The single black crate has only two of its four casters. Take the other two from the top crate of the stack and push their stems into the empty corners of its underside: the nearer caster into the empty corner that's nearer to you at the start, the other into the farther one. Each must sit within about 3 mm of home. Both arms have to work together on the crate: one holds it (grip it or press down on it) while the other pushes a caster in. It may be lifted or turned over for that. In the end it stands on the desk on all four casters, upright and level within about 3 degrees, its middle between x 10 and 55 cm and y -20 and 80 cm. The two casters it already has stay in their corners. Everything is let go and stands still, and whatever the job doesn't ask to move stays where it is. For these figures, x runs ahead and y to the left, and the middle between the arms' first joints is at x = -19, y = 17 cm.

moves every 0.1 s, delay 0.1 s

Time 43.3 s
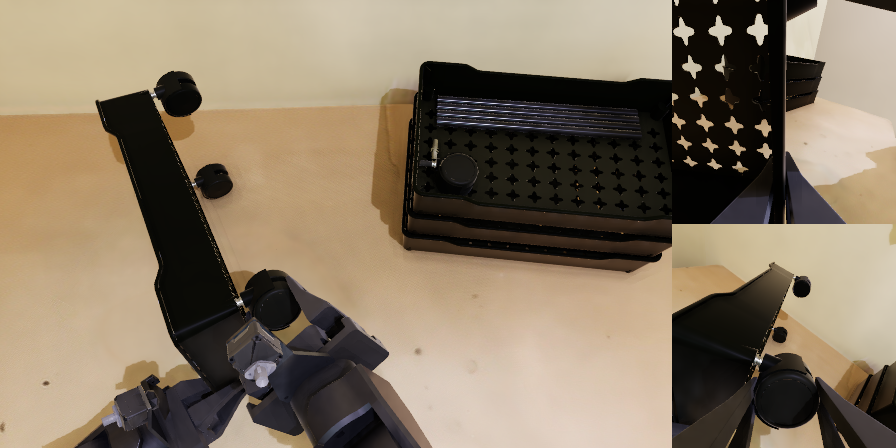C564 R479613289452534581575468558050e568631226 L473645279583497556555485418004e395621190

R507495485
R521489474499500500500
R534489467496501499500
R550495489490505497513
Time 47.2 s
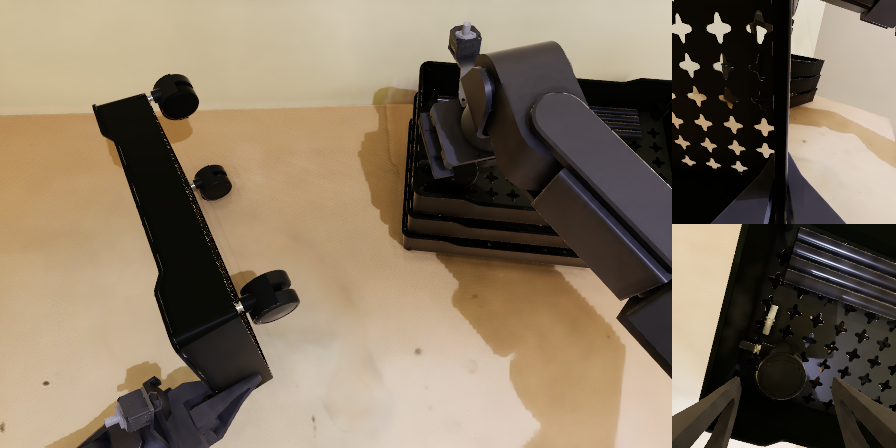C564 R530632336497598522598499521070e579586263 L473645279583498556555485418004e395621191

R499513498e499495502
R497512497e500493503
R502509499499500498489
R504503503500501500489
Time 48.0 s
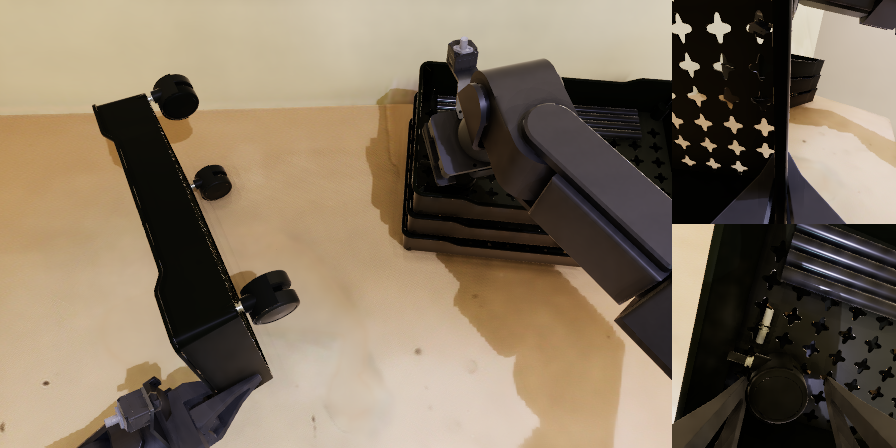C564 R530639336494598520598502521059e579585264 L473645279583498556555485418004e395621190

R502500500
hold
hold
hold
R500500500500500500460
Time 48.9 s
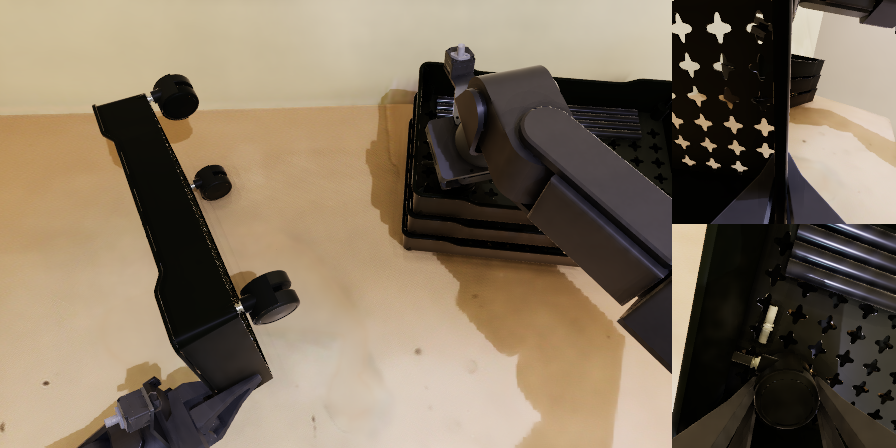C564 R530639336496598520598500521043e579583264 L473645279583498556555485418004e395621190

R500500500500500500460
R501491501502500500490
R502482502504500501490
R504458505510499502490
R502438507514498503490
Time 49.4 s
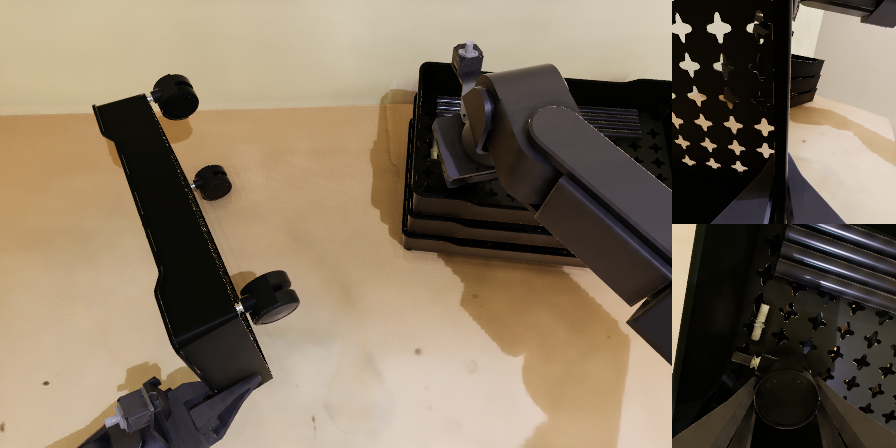C564 R532636336496597523598499519043e582583264 L473645279583498556555485418004e395621190

R489441494521493505490e531487493
R478456479526489505490e532500486
R467484457524483503490
R460504447523481503490
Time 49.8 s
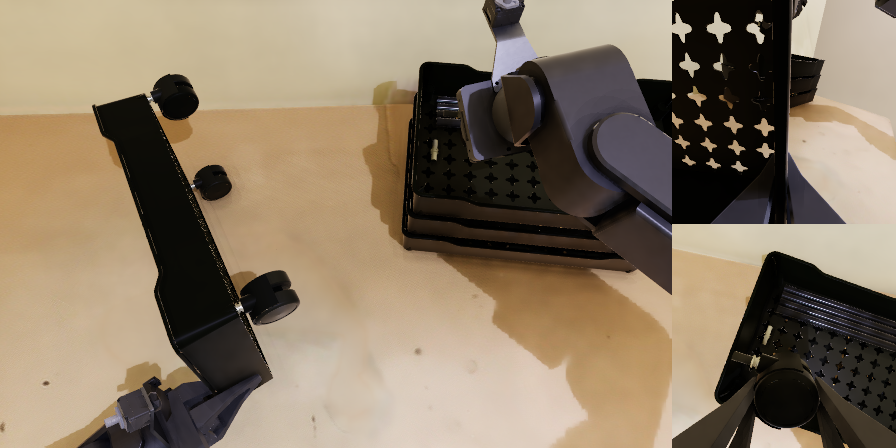C564 R531616335491585552597496524043e593580260 L473645279583498556555485418004e395621190

R459521442521481503490
R462523444522482503490
R468537448519484503490
R470550451517486503490e501549464
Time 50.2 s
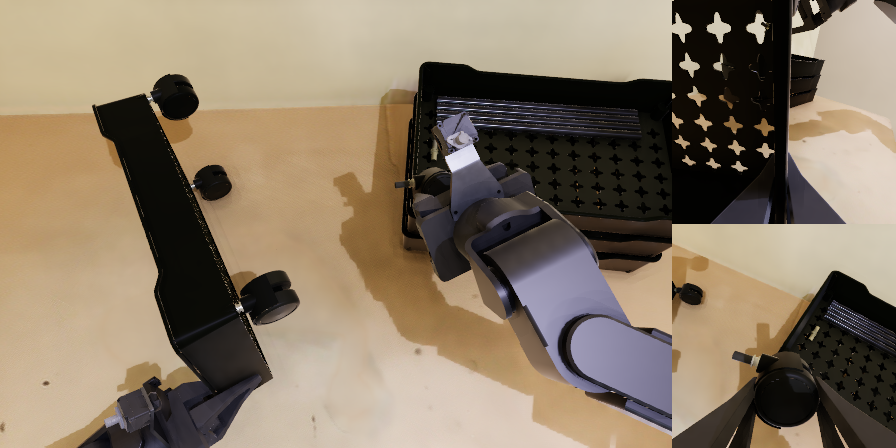C564 R516623315472557577588484544043e598596248 L473645279583498556555485418004e395621190

R475559454515488502490e496550462
R475563455513488502490
R476560461515489501490
R478562464514491501490
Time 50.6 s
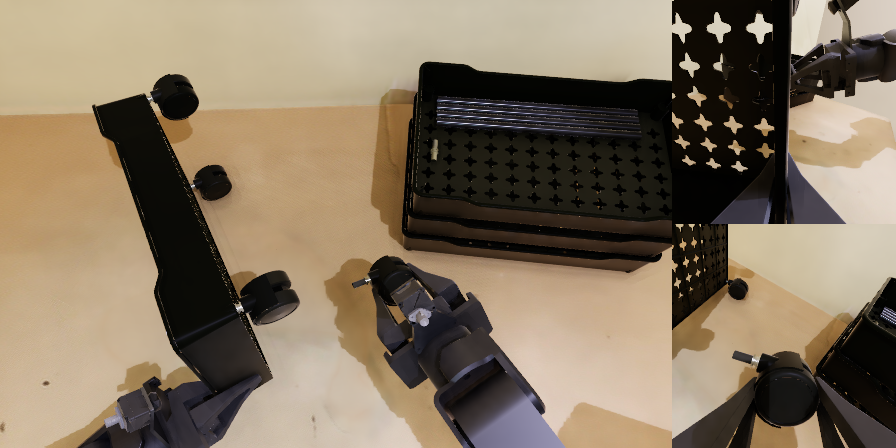C564 R508640301457536583581474553043e597611237 L473645279583498556555485418004e395621190

R471544470506495500490
R468524477
R470500489e478515496
R478496493501499503490e485511495
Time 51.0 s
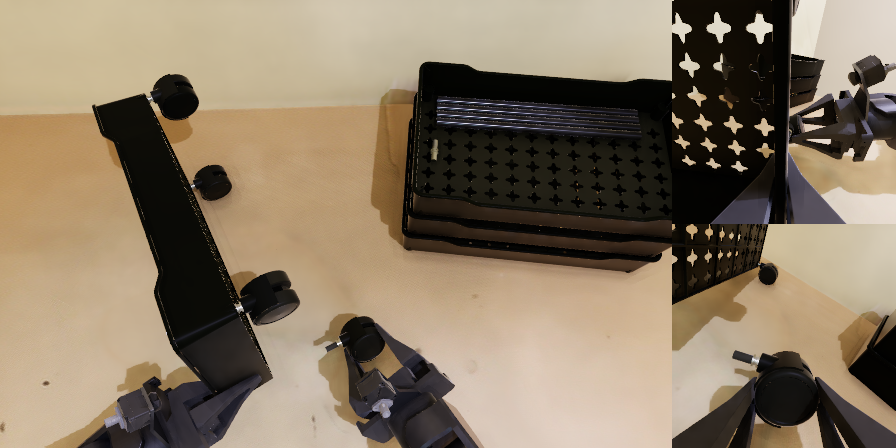C564 R499655290452529583577468555043e591620230 L473645279583498556555485418004e395621190

R491500496
R497502498
R497500500
R496499500
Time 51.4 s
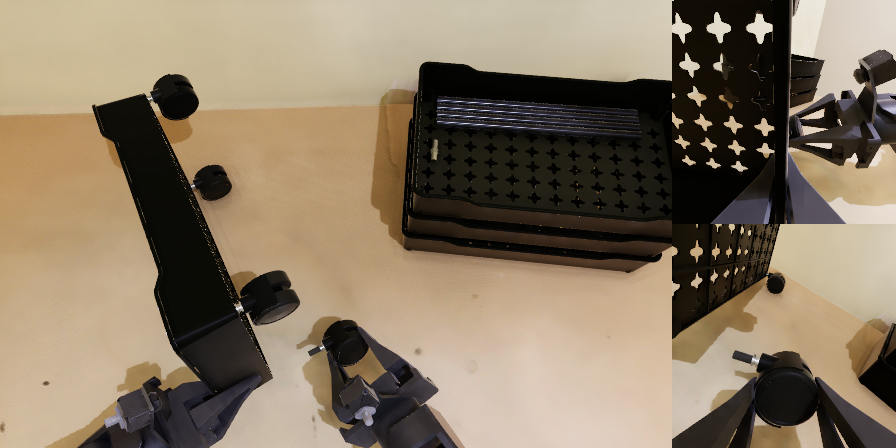C564 R496654289451528583577469556043e588622230 L473645279583498556555485418004e395621190

R496499500
R496499500
R497499500
R498500499
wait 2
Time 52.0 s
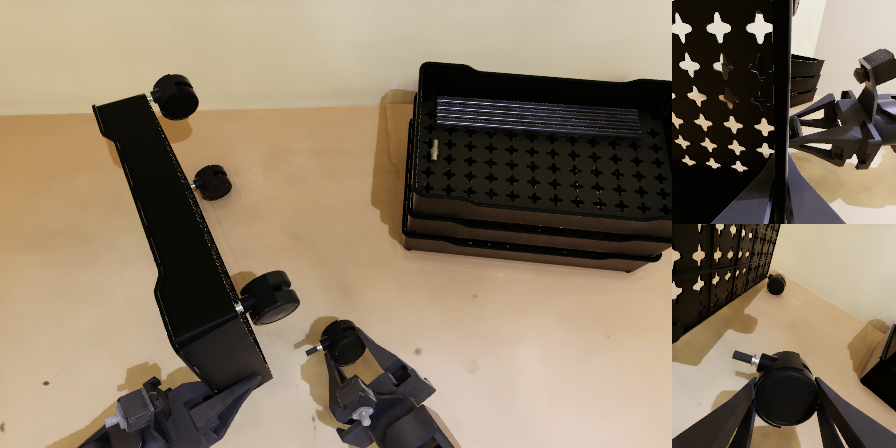C564 R495654289451528583577469556043e587623230 L473645279583498556555485418004e395621190

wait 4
R491500496499501501490
R482500491499502502490
R475500487
R477501487
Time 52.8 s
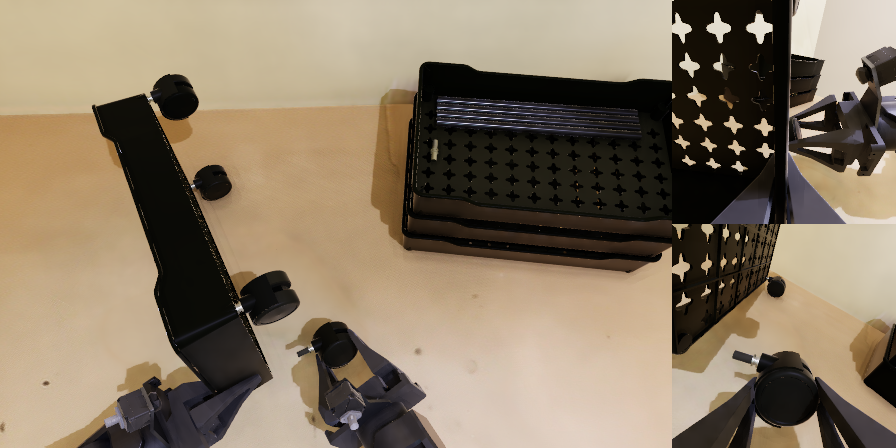C564 R491654288453527584579471553043e584624229 L473645279583498556555485418004e395621190

R490503493
R498505496
R501505497
R500504497
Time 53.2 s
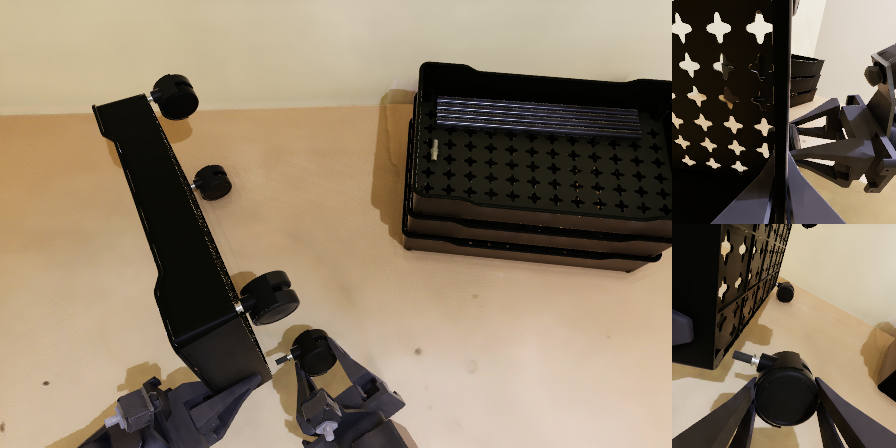C564 R487653286453526584579472554043e580626229 L473645279583498556555485418004e395621190

R500503497
R500503497
R501502498
R501502499
hold
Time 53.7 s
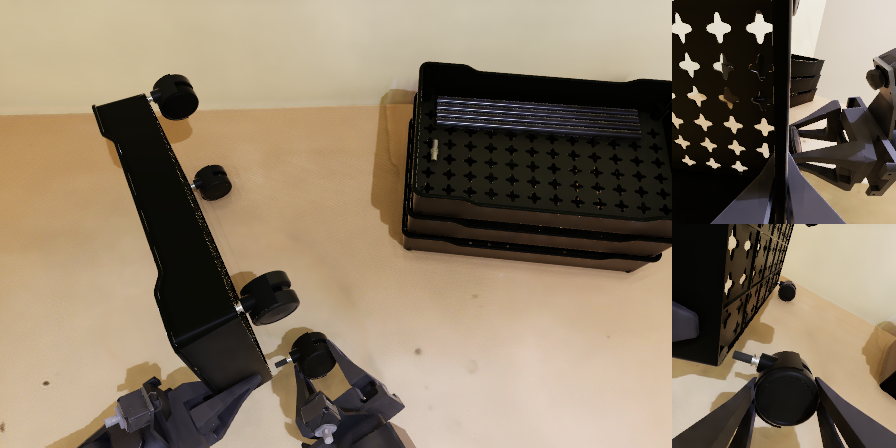C564 R486654285452527584579471554043e580626229 L473645279583498556555485418004e395621190

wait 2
R499502498
R497503497
R494503496
R492501496
R489498495
R490497496
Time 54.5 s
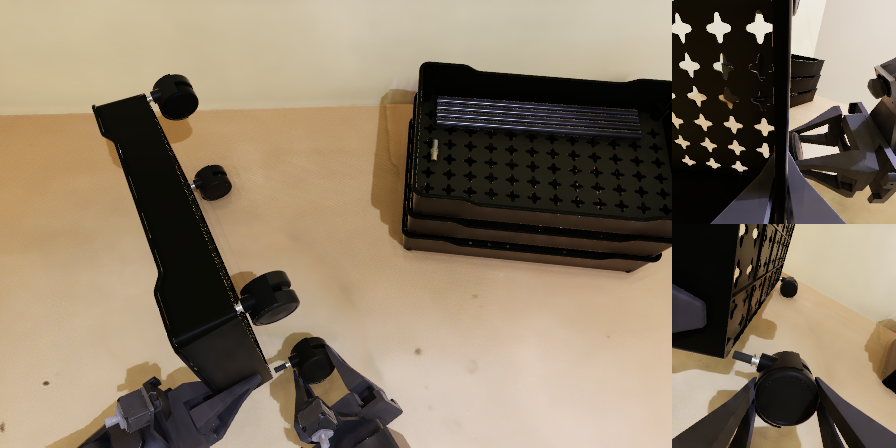C564 R486655284453528584579471554043e579627228 L473645279583498556555485418004e395621190

R493499498
R495499498
R495499498
R495498498
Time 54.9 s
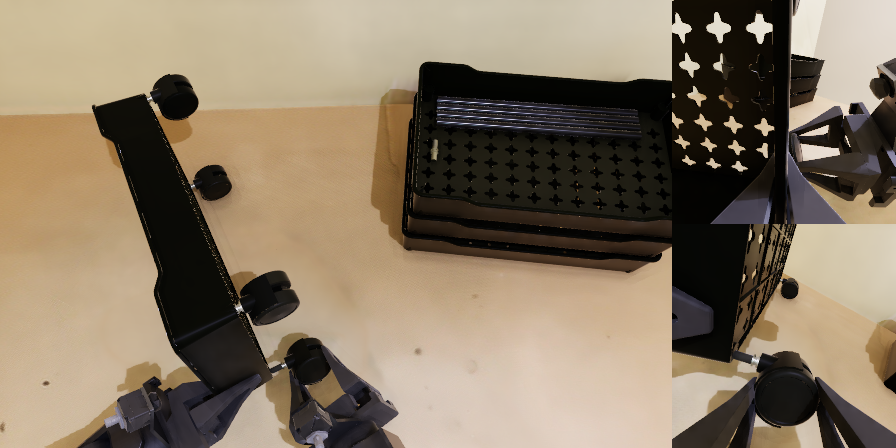C564 R485655284453527584579471553043e578627228 L473645279583498556555485418004e395621190

R495498498
R495499498
R496499498
hold
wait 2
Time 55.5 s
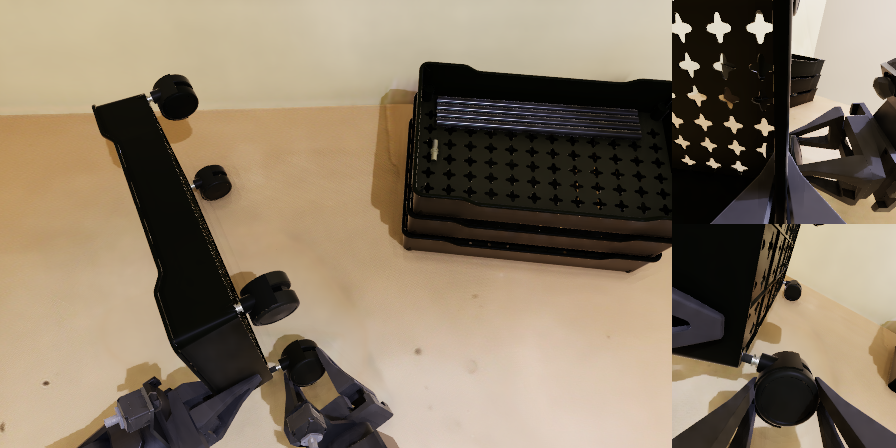C564 R484655283452527584579471554043e577627228 L473645279583498556555485418004e395621190

R495500496499499501490
R488500492499497503490
R481501488498496504490
R475501484496495504490
R468500480496494505490
R464499477497493506490 L501498501
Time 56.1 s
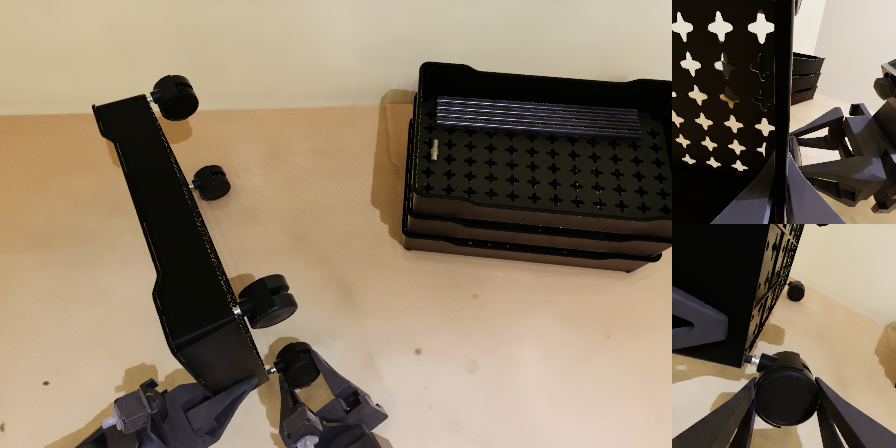C564 R482656283451527583579473555043e576628228 L471646278583499556555485418004e394621190

R468498478497493505490 L504497502
R474496481497494504490 L505496502
R488495489498496502490 L506495502
R501495496499499500490 L506495502
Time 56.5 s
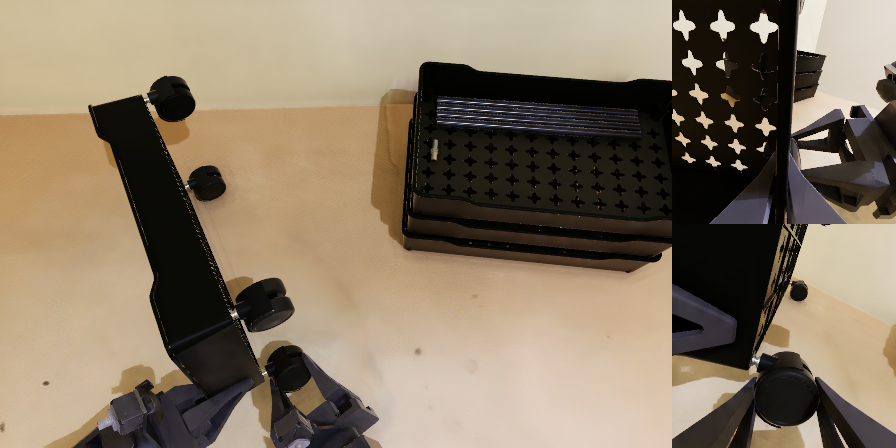C564 R479656282450526583579474556043e574629228 L470647278583500556555485418005e394620190

R512494502501501498490 L506494503
R522494509502502497490 L506494503
R519495508 L505495503
R514497507e511498497 L501496504
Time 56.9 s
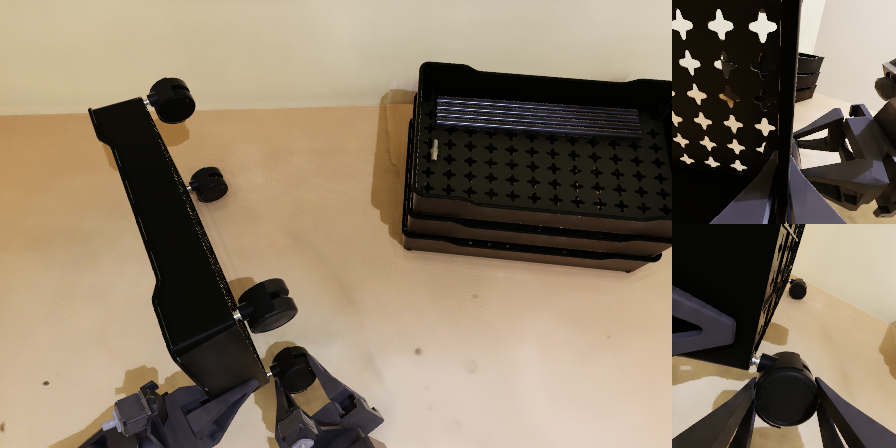C564 R481656282451528583579473556043e575628228 L472646278583499555555484418005e394621190

R511498507e507499497 L500496504
R510498507 L500496504
R510498506 L500496503
R510498507 L500497503
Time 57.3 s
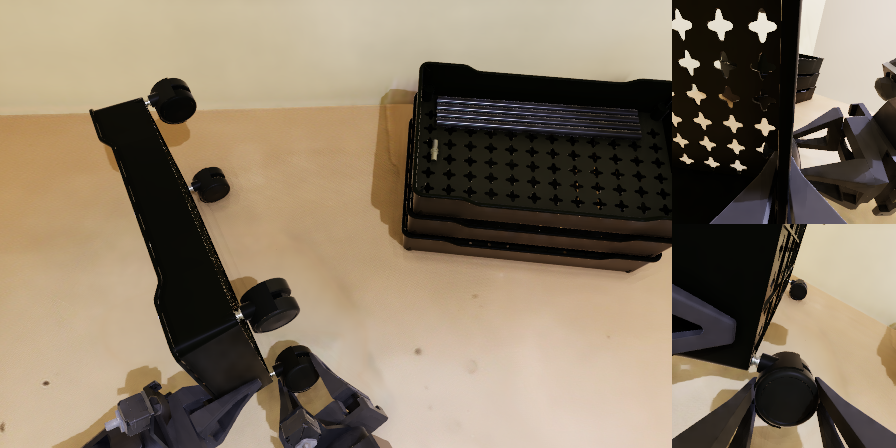C564 R482655282451528582578472556043e577628227 L473646278583498556555484418005e395621190

R509498506 L500497502
R509499506 L500498502
R509499506 L500498502
R505499504 L500498502
R502499502 L500498502
R502499502501502500518 L500498502
R502499501500501500518 L500498502
R505497495500501500516 L499498502
R507495488 L500498501
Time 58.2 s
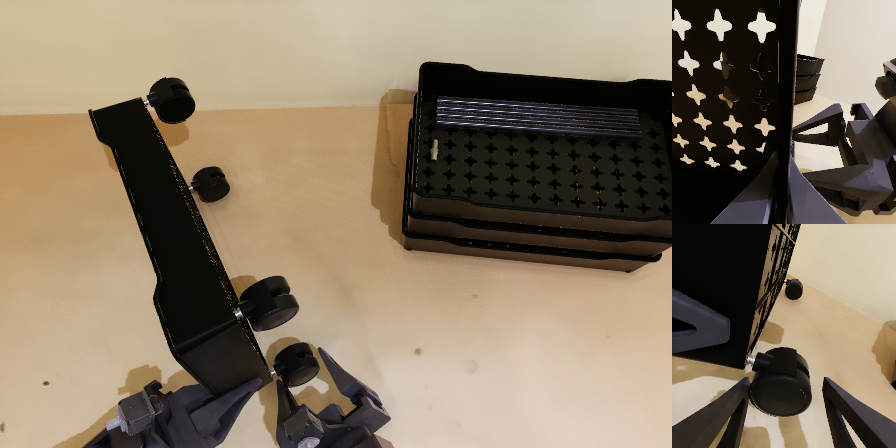C564 R483655282453528584579471554057e578628227 L473646278583498556555484418005e395621190

R515490475 L500498501
R523486466 L500498501
R532481480 L497494501500501504496
R537477501 L494491501499502508496
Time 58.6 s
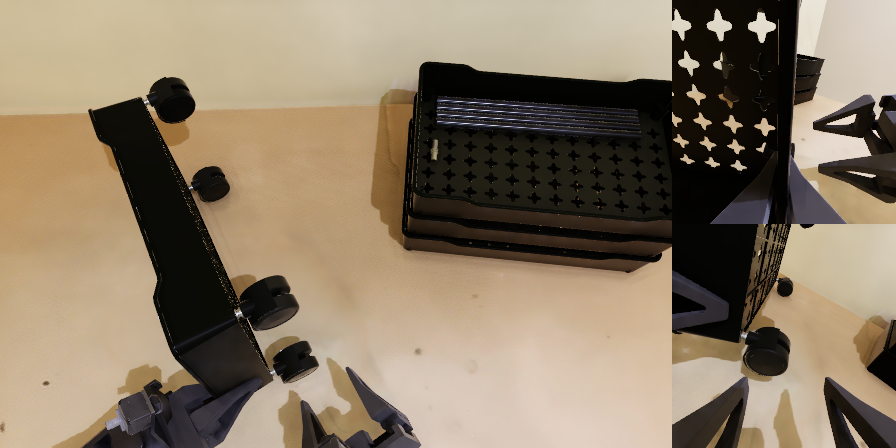C564 R492651275454528584580471553058e586627223 L473646278583500556555484418005e394621190

R537475516 L488491499498504515496
R535470523e534479502 L484494498496506521496
R520477516e521486500 L481493498496507524496
R512485509 L482495497497508525496
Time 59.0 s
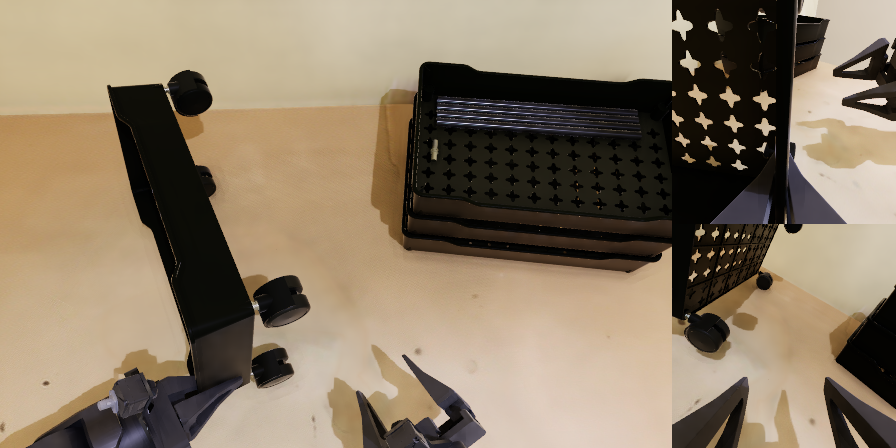C564 R507645279453529584579471554058e600620222 L466647278583526550553493416005e388614193

R502492503 L486493496496509524496
R500492504 L487491496496509524496
R499494504 L487489497497509524496
R498495503 L488488495496509523496
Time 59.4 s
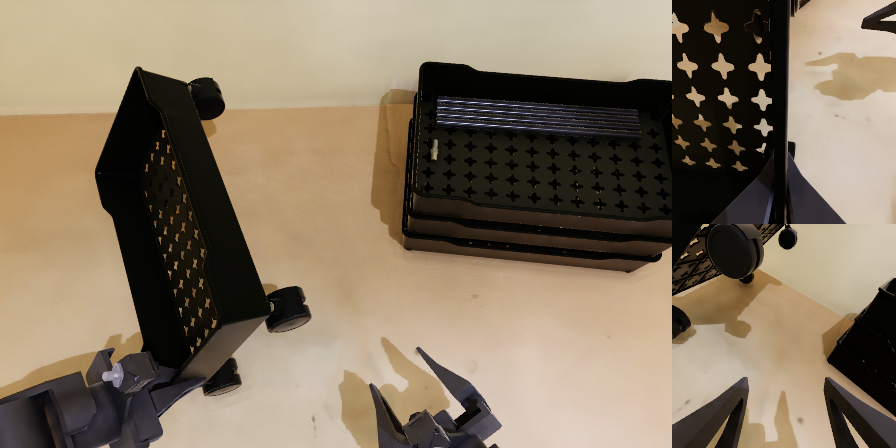C564 R509643280453528584579472554058e602619221 L456649278569562539546505411004e380603199

R499495503 L490488497496510523496
R499495503 L490489498497510523496
R499496502 L491490500498510522496
R499498501 L490492499497510523496
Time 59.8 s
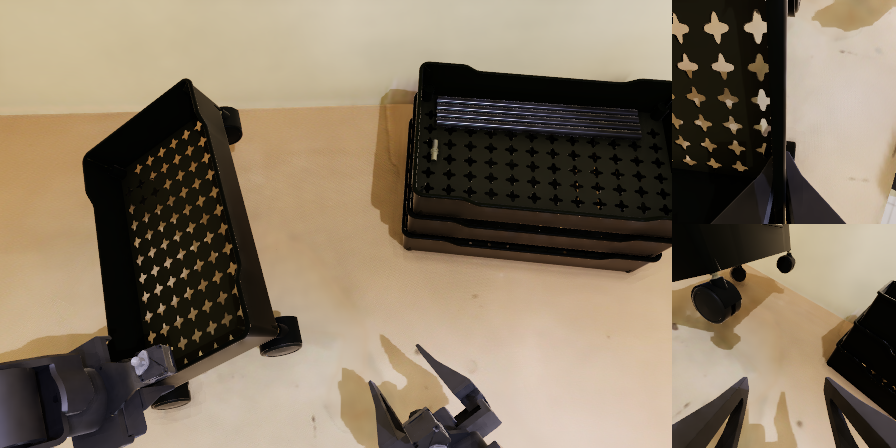C564 R508642280453528584579472554058e602618222 L446650276539589523531511405004e378595208

L489495501497510523496
L490498502497510523496
L493508502497508519496
L498516503497507515496
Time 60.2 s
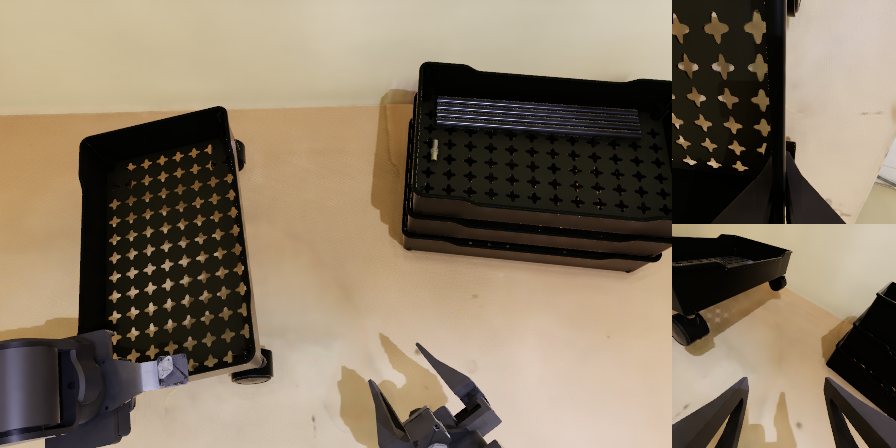C564 R508642280453528584579472554058e602618222 L437651275509599514517513402004e379592215

L502515501499504508496
L506509502
L504504501e500495505
L505503499e500495505
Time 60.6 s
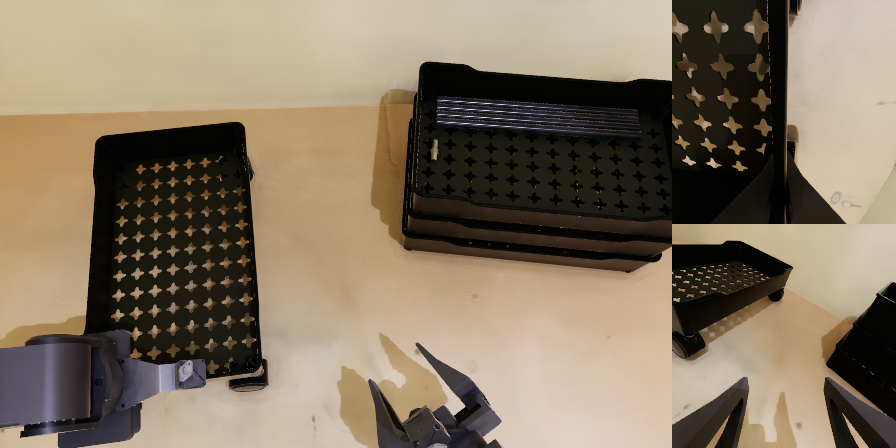C564 R508642280453528584579472554058e602618222 L437656277500599513513513402004e381593219

L503500498
L502500498
L502500498
L502500498
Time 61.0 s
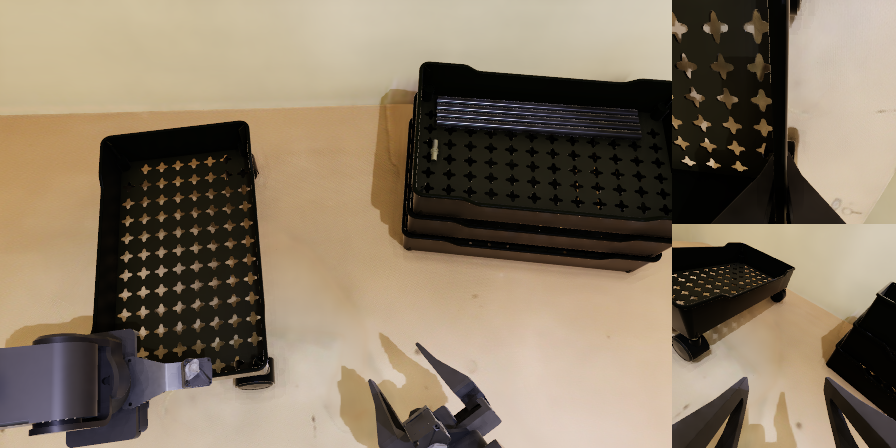C564 R508642280452528584579472554058e602618222 L438656277501599513512513402004e381592221

L502500498
L501500499
L501500499
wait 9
L499500500500500500521
L499500501500500500521
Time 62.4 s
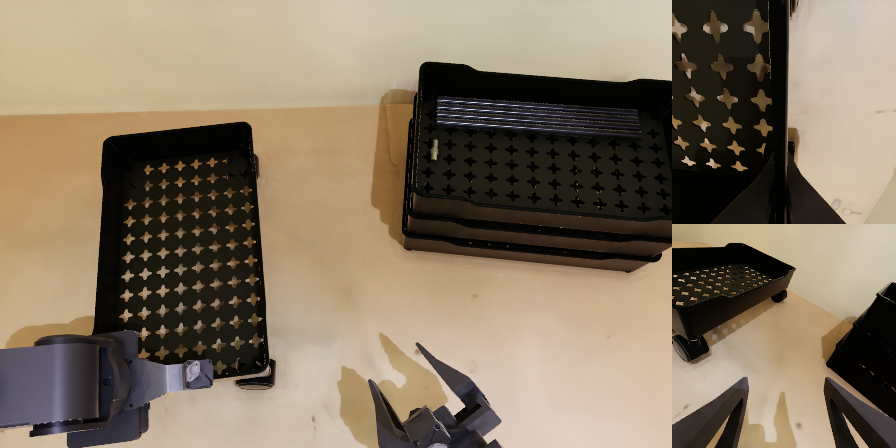C564 R508642280452528584579472554058e602618222 L438656276501599513512513401006e381592221

L499493500500499500516
L499486500
L500473499502501494500e488478498
L502465499503501489500e484472494
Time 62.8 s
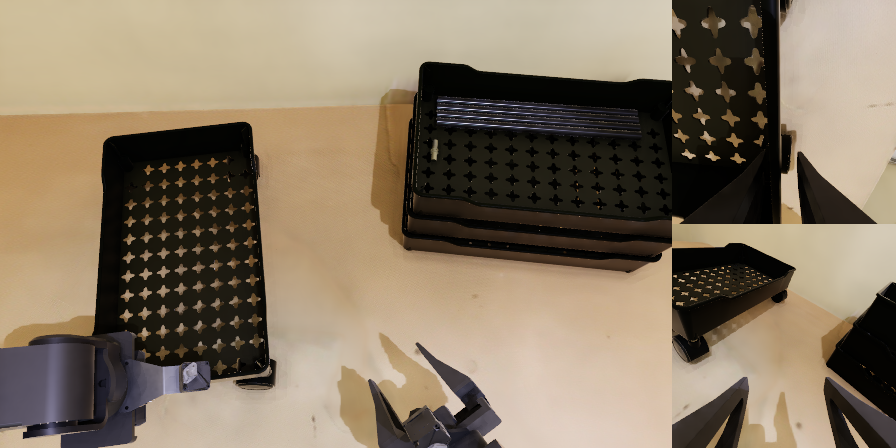C564 R508642280452528584579472554058e602618222 L438653275503599512512511401023e380590220

L495465499504502488500
L501472498503502483500
L500480500502501487500
L497487501502500492500
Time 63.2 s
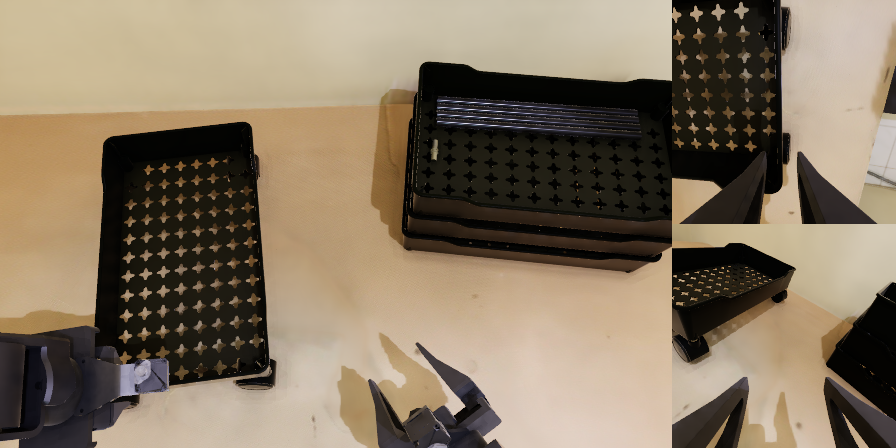C564 R508642280452528584579472554058e602618222 L439641274522596515511512401023e374581216

L500495499500499495500
hold
L500502498
L500502498
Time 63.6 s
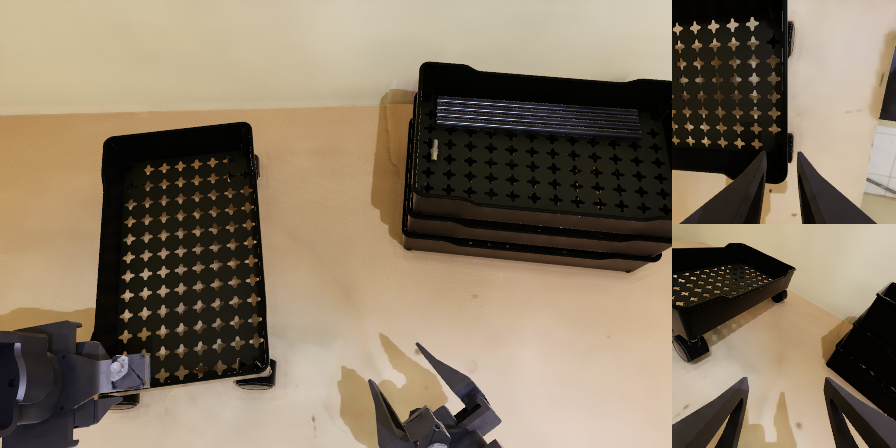C564 R508642280452528584579472554058e602618222 L438638275527595516511513401023e373579214

L500502498
hold
hold
hold
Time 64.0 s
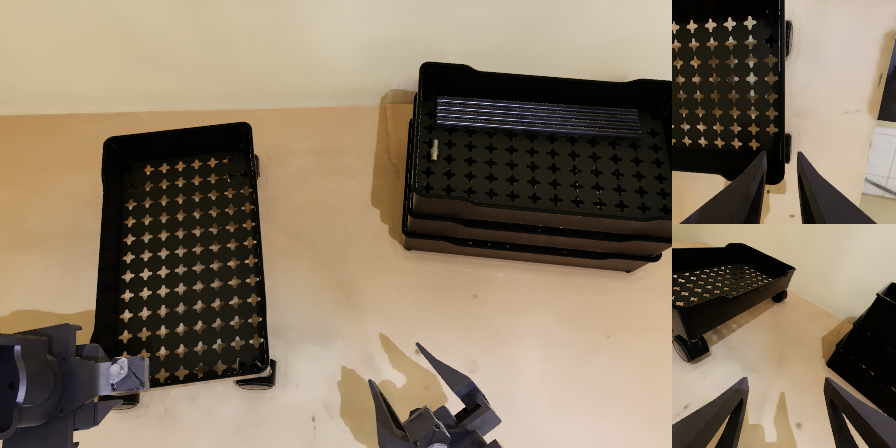C564 R508642280452528584579472554058e602618222 L438639274528595515511513401023e373580214

hold
hold
hold
hold
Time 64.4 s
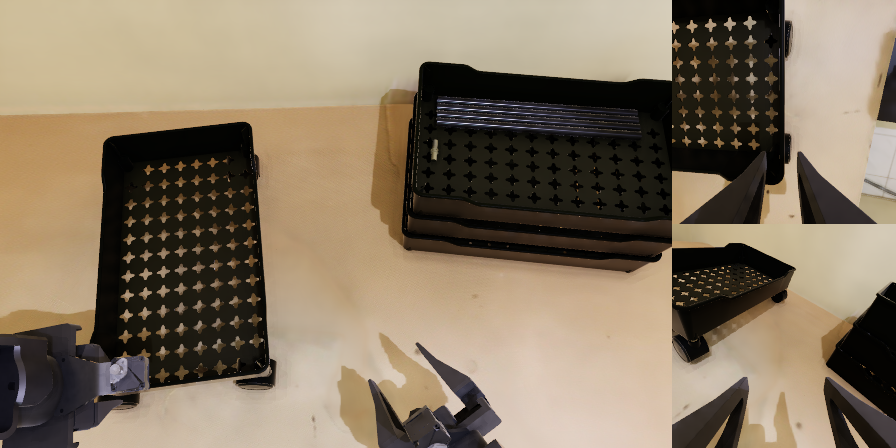C564 R508642280452528584579472554058e602618222 L438639274528595515512512401023e373580214

hold
hold
hold
hold
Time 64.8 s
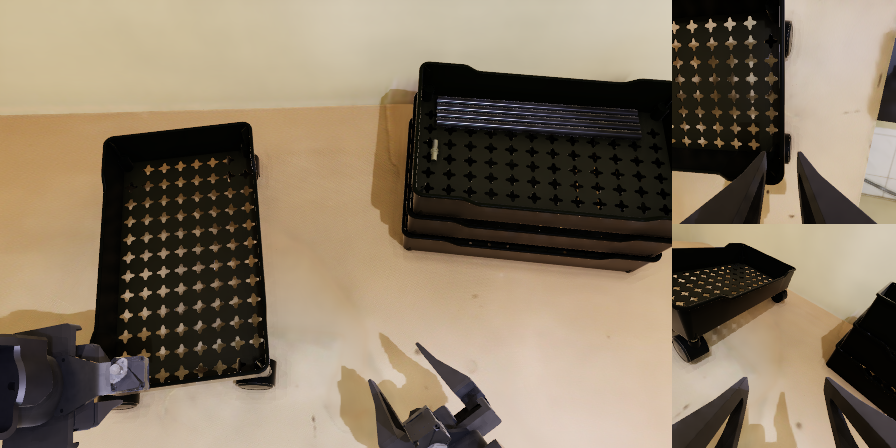C564 R508642280452528584579472554058e602618222 L438639274528595515512512401023e373580214

hold
hold
hold
hold
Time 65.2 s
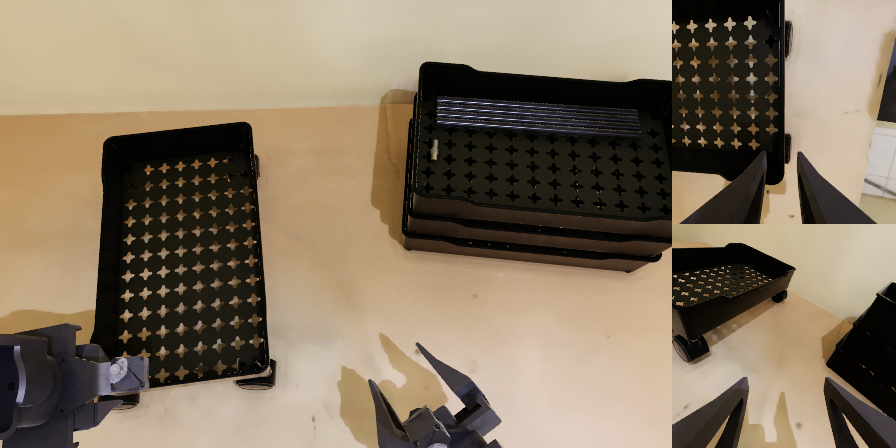C564 R508642280452528584579472554058e602618222 L438639274528595515512512401023e373580214

done
